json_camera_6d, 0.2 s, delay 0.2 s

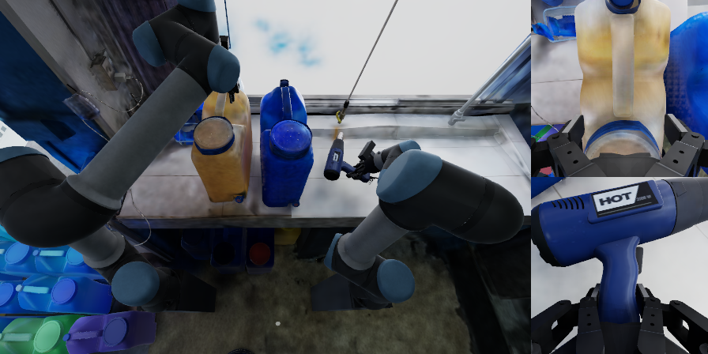R 383 -23 1115, -40 24 89, 58 -68 44, 36. L -151 -240 778, -2 48 88, 100 5 -1, 85. Camera 1028, 1 -48 -88
{"right": {"position": [0.383, -0.023, 1.115], "rotation": [-0.707, -0.695, -0.130, 0.585, -0.679, 0.444], "gripper": 0.036}, "left": {"position": [-0.151, -0.240, 0.778], "rotation": [0.045, -0.877, 0.479, 0.999, 0.047, -0.007], "gripper": 0.085}}

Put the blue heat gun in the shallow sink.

{"right": {"position": [0.373, 0.008, 1.134], "rotation": [-0.690, -0.710, -0.144, 0.590, -0.666, 0.457], "gripper": 0.000}, "left": {"position": [-0.151, -0.240, 0.778], "rotation": [0.045, -0.877, 0.478, 0.999, 0.047, -0.008], "gripper": 0.085}}
